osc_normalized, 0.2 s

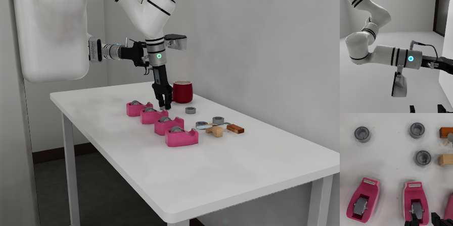R 332 -60 101, 17 2 -99, 14 -99 0, 29. L 342 87 243, 39 -92 4, -2 -5 -100, 47. Camera -184 -1149 440, 42 86 -29, 90 -44 0

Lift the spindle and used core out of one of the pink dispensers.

[0.002, 0.000, -0.035, 0.000, 0.000, 0.000, 0.10, 0.000, 0.000, 0.000, 0.000, 0.000, 0.000, -0.48]
